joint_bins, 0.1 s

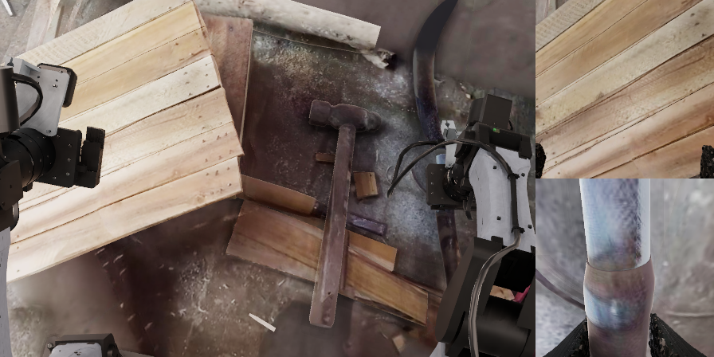R joints -5 118 84 -57 0 -14, 370 -265 13, -3 0 -100, 14 -99 0, 34. L joints 13 76 99 -83 5 12, 274 279 311, 51 2 -86, -1 -100 -3, 94. Camera 62 -19 1049, 27 5 -96, 18 -98 0

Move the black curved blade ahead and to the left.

130 131 143 113 128 128 0 128 128 128 128 128 128 255
